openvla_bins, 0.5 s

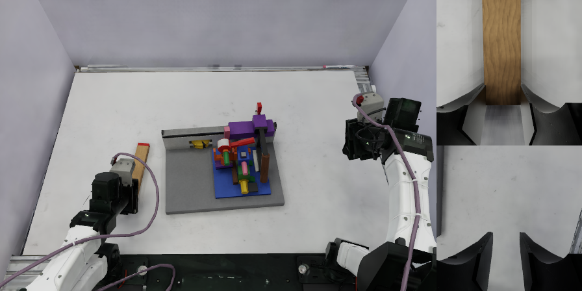R 359 6 872, -13 -14 98, 98 -17 10, 31. L -271 160 992, 7 -23 97, 99 9 -5, 38. Camera 954, 0 -52 -86

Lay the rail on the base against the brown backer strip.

128 128 128 128 128 128 93 131 135 100 120 121 137 0
